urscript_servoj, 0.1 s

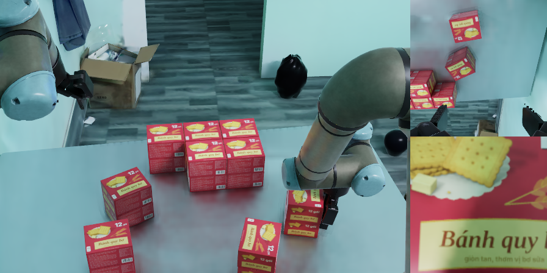R joints -89 -121 -124 -24 97 103, 496 -393 32, 3 13 -99, 98 -21 0, 74. L joints -76 -54 -113 -77 83 14, 367 220 522, 45 0 -89, 1 100 0, 87. Camera -516 -15 1137, 78 -4 -62, -6 -100 0
servoj([-1.5599, -2.1079, -2.1585, -0.4269, 1.6968, 1.8055]) # right
rq_move(40) # right
servoj([-1.3291, -0.9399, -1.9727, -1.3447, 1.4515, 0.2364]) # left
rq_move(0) # left

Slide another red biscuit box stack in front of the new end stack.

servoj([-1.4483, -2.1054, -2.1781, -0.3872, 1.6906, 1.9889]) # right
rq_move(38) # right
